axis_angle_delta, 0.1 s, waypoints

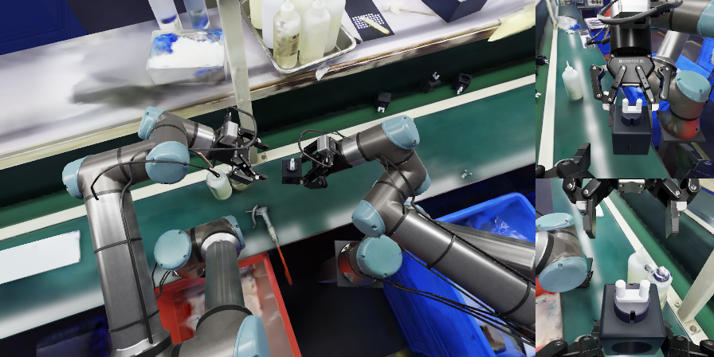R 222 -59 315, 0 70 -72, 100 0 0, 58. L 223 29 369, 0 -81 -59, -100 0 0, 88. Camera -100 2 1018, 39 3 -92, 3 -100 -2

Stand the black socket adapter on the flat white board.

right position: 0.1 0.0 0.0; rotation: -0.12 0.03 -0.99 0.9; gripper: 1.8
left position: -0.2 -4.2 -3.0; rotation: 0.58 -0.03 0.81 0.6
